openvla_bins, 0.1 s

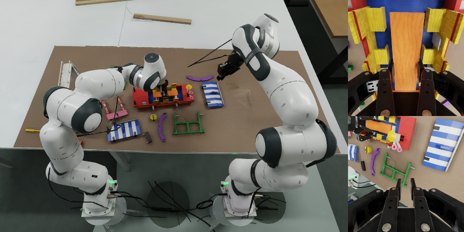R 236 -194 1056, -40 53 75, 84 -12 53, 19. L -51 -136 1277, 15 40 90, -14 -90 42, 38. Camera 1126, 2 -46 -89

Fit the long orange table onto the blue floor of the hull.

128 128 128 128 128 128 55 128 128 128 128 128 128 1
